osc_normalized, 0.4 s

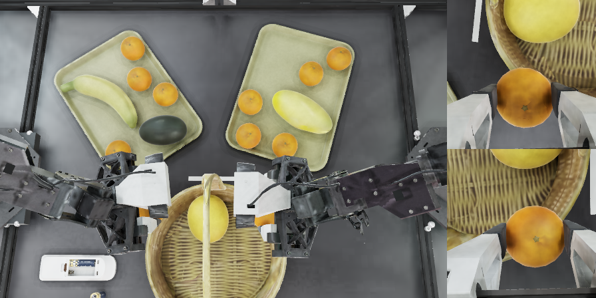R -80 -71 132, 1 41 -91, 100 -3 -1, 45. L -70 115 137, 6 -39 -92, -99 -15 -1, 44. Camera -167 -19 839, 27 2 -96, 0 -100 -2

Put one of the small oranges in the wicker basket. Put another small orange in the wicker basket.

[-0.247, 0.104, -0.326, 0.005, -0.012, 0.058, -0.28, -0.325, -0.145, -0.346, 0.001, -0.001, -0.096, -0.20]
